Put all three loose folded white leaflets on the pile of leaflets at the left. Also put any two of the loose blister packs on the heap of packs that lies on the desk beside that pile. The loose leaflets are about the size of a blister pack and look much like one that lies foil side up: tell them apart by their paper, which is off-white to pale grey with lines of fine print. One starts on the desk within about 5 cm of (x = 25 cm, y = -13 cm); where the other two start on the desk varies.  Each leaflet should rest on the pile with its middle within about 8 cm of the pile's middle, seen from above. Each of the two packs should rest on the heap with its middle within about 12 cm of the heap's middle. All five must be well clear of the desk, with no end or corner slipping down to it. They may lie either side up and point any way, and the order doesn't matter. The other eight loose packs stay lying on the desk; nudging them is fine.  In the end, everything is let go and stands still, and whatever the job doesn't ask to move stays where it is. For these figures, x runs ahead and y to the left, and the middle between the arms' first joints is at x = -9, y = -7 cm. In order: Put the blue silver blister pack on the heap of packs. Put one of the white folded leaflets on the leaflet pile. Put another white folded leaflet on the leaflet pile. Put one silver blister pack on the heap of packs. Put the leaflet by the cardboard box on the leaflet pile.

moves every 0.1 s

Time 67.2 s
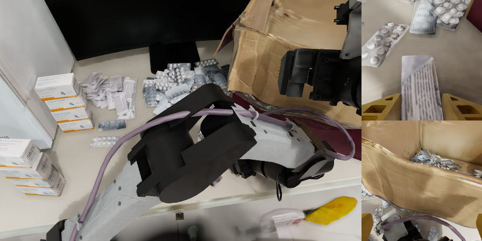C551 R554567327510555583599501487094 L530640338464564568589500546036

L514472485501506494490
L507476495501504495490
L504480498502503497490
L503480498502503497490
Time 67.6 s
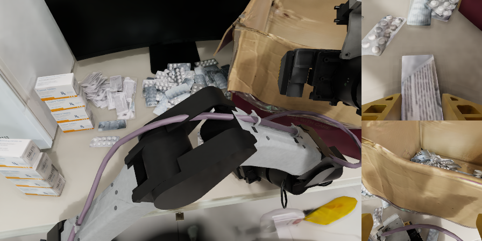C551 R554567327510555583599501487094 L532639335467565569590500543036

L504478500502502497490
L504480500502502497490
L504486501502502497490
L503493500
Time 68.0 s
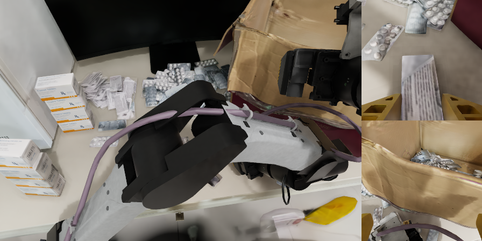C551 R554567327510555583599501487094 L533634335471565570590496542036

hold
hold
hold
hold
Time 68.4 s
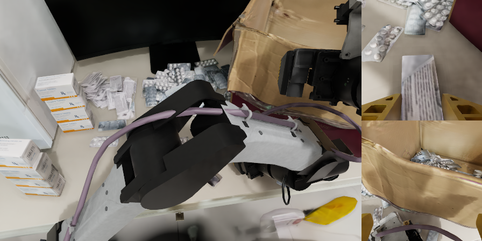C551 R554567327510555583599501487094 L533634335471565570591496542036

hold
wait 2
L488492499503501501505
L476482497506502503500
L467474502507503503500
